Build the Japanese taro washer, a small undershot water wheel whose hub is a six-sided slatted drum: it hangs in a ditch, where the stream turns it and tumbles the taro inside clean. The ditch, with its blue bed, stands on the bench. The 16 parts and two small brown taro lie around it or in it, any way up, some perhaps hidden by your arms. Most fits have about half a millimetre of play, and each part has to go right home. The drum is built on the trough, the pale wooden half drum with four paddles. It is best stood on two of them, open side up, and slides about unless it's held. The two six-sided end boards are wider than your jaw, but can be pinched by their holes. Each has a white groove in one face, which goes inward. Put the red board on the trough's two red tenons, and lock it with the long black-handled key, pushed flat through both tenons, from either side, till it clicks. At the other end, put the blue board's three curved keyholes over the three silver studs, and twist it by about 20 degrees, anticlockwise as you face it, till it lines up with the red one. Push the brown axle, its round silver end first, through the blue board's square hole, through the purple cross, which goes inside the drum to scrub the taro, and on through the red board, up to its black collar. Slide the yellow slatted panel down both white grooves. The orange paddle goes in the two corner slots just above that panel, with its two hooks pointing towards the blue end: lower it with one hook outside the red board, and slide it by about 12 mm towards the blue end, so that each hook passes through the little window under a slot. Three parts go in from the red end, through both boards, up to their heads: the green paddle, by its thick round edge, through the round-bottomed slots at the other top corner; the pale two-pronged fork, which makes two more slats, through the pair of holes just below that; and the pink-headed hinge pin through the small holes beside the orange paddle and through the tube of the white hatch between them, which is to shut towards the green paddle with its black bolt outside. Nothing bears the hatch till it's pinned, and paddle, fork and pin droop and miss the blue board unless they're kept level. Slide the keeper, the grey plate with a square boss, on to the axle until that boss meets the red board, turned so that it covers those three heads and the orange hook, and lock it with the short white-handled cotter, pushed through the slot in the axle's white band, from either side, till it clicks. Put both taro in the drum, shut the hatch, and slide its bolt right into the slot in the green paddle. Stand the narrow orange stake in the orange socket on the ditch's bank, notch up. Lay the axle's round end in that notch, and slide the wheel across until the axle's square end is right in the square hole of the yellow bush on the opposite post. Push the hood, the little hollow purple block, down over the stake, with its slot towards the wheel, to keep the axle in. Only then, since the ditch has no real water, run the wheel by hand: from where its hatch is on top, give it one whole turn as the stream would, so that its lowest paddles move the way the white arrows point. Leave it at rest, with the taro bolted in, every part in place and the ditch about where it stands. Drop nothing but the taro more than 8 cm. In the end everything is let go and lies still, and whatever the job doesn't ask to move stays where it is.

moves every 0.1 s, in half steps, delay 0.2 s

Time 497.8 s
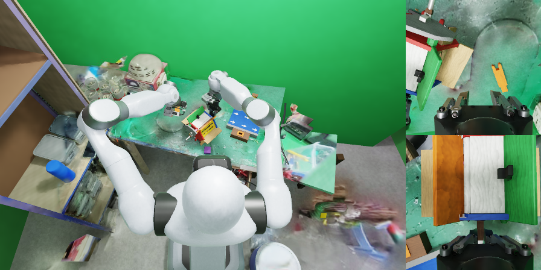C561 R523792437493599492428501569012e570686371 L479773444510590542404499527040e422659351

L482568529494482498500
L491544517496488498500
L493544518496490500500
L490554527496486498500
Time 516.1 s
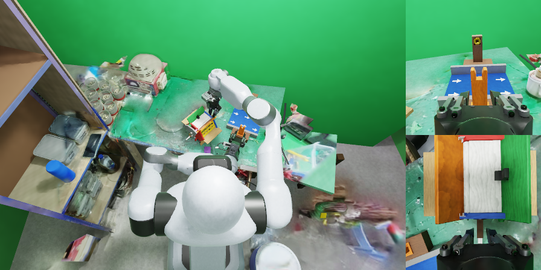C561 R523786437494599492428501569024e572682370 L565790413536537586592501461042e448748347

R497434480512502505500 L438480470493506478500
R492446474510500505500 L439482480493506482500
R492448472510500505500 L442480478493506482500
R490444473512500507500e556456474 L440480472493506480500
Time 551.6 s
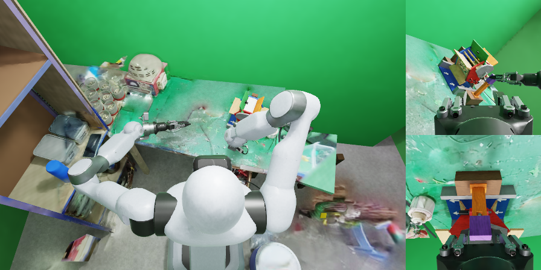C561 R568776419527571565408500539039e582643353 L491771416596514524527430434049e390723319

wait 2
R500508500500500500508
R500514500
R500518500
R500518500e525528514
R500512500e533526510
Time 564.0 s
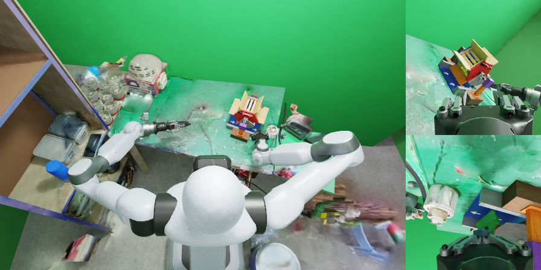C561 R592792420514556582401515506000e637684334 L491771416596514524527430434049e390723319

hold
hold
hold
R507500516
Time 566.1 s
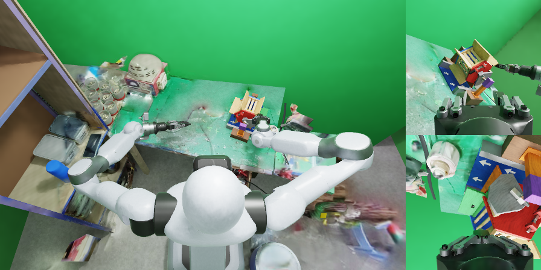C561 R587765432519556581402515512000e637676331 L491771416596514524527430434049e390723319

R438480528502508500500
R438488528500508500500
R436500528500508502500
R438508528502508502500
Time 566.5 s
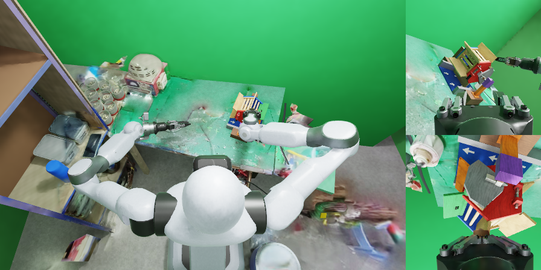C561 R575761437523556579403516517000e627675343 L491771416596514524527430434049e390723319

R442522526502508500500
R445530523500508500500e421504557
R449538521500508500500e421504551
R455542521500506498500
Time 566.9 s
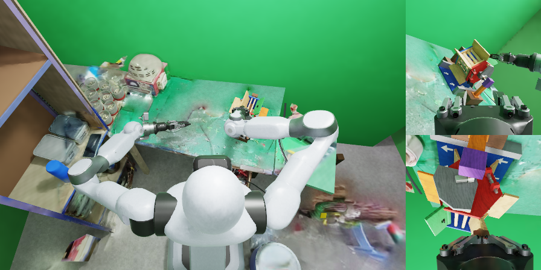C561 R563765442528556578404515524000e614677355 L491771416596514524527430434049e390723319

R467554514500506498500
R473558512
R478564507500504500500e447524525
R484566505e451524523
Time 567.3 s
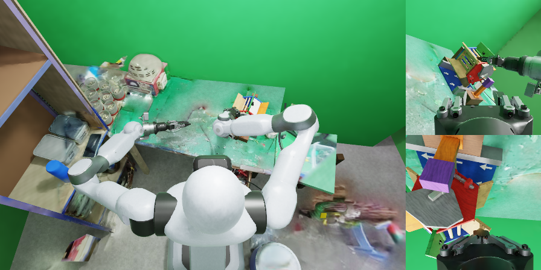C561 R556775445531555577405515528000e601681363 L491771416596514524527430434049e390723319

R494560502
R504556498
R506542498
R506534496
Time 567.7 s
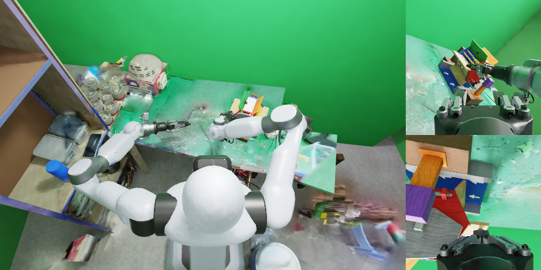C561 R553785446532555577405515529000e595686366 L491771416596514524527430434049e390723319

R499510488
R493492478
R486476471
R482470467
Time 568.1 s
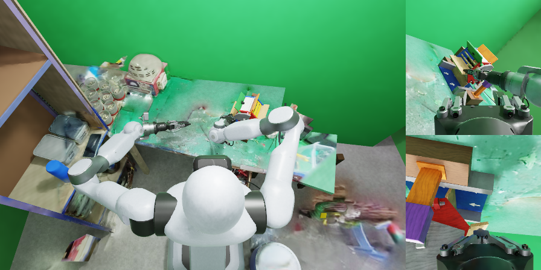C561 R554790444532555577405515529000e594689367 L491771416596514524527430434049e390723319

R482472471
R484478475
R493486486
R496494496
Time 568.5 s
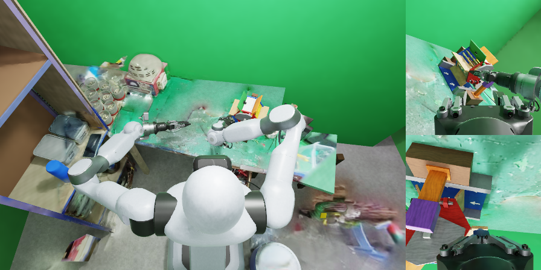C561 R551784438533555577406516529000e594685366 L491771416596514524527430434049e390723319

hold
hold
hold
hold
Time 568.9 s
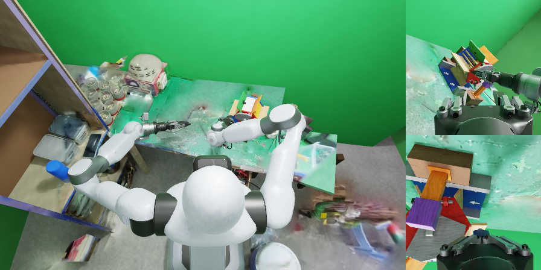C561 R551784438532555577405515528000e593684366 L491771416596514524527430434049e390723319

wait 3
R495492486
R492484470
R485474453498498500540
R482466443498498500540
R485474455500498500540
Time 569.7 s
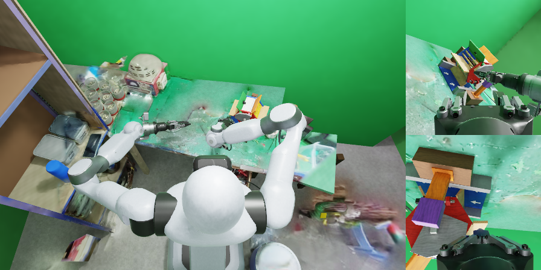C561 R550781432533556576406516529009e593682366 L491771416596514524527430434049e390723319

R485476453500496500522e486464497
R484470445500496500510e480454497
R487468447
R489476455
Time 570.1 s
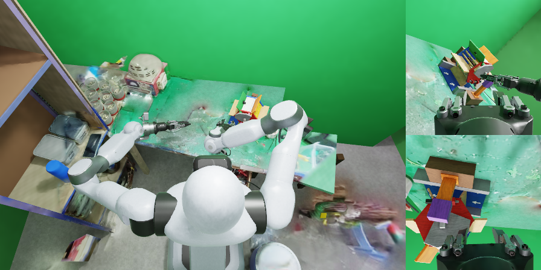C561 R547775423532556577405515528048e591676365 L491771416596514524527430434049e390723319

R492478464
R494482470
R496486474
R497488480
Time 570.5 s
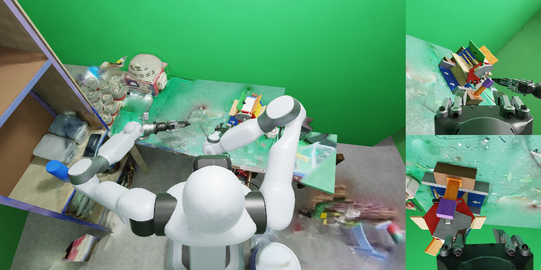C561 R544770414531556577405515527050e585666364 L491771416596514524527430434049e390723319

R499494488
R499496490
R501496488
R499492488
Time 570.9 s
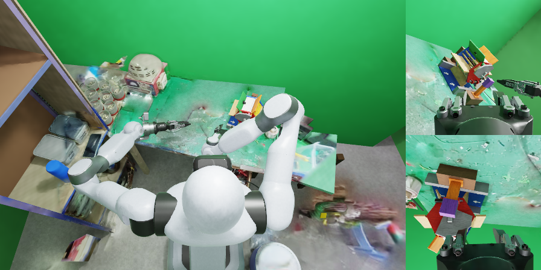C561 R544768411531556577405515527050e582662364 L491771416596514524527430434049e390723319

R497492486
R495492486
R497496490
R500498496
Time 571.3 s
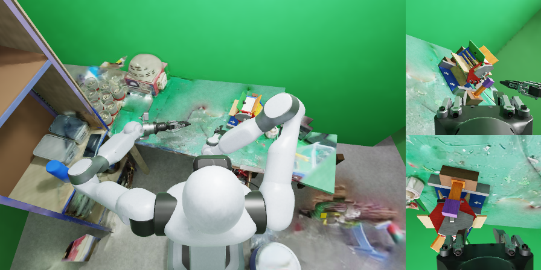C561 R543766409531557576405516526050e582661363 L491771416596514524527430434049e390723319

hold
hold
hold
hold
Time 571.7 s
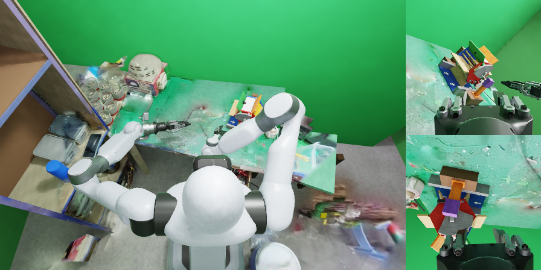C561 R543766408531557576405516526050e582660363 L491771416596514524527430434049e390723319

hold
hold
hold
hold
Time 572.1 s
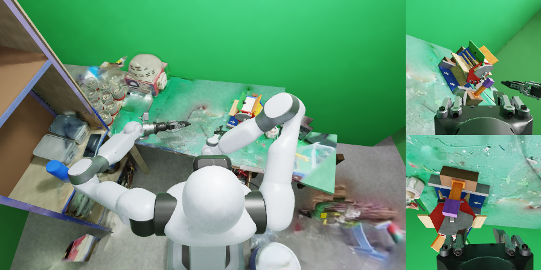C561 R543766408531557576405516526050e582660363 L491771416596514524527430434049e390723319

hold
hold
hold
hold
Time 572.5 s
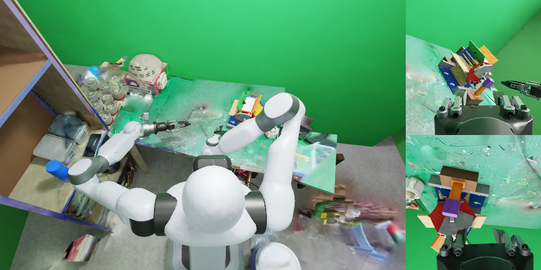C561 R543766408531557576405516526050e582660363 L491771416596514524527430434049e390723319

done
